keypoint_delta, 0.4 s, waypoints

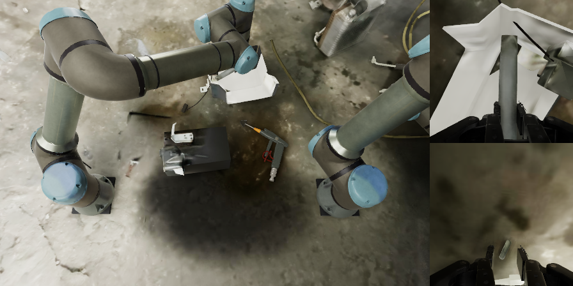R 725 950 580, -3 91 41, -100 0 -7, 32. L 82 870 676, 0 100 0, -58 0 81, 22. Camera 976, 0 93 37, 100 0 0

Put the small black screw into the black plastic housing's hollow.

R499509505470500497534501501 L500527501514500481488500517
